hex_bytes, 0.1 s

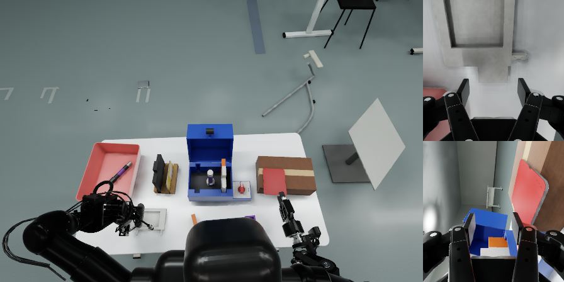R 286 1002 291, -19 7 98, 9 99 -5, 50. L -378 1107 205, -10 100 0, -2 0 -100, 65. Camera 1157, -1 87 49, 100 1 0

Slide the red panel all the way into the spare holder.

7EB8D67D081382885E6CD8008008008008008003F8
